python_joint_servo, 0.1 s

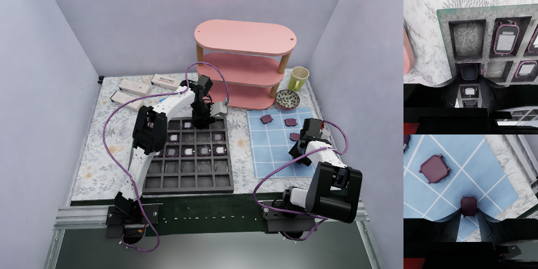R joints -17 70 30 -25 13 25, 213 -394 29, 33 -34 -88, -71 -70 1, 40. L joints -33 137 120 -63 17 57, 398 22 41, -2 -33 -94, -100 3 2, 46. Camera -197 9 938, 51 1 -86, -2 -100 -3
right.servo_j([-0.292, 1.227, 0.521, -0.431, 0.229, 0.444])
right.gripper.move(0.040)
left.servo_j([-0.577, 2.394, 2.092, -1.105, 0.290, 1.001])
left.gripper.move(0.046)

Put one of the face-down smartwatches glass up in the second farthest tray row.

right.servo_j([-0.327, 1.151, 0.663, -0.637, 0.061, 0.434])
right.gripper.move(0.029)
left.servo_j([-0.575, 2.374, 2.189, -1.211, 0.293, 0.997])
left.gripper.move(0.048)
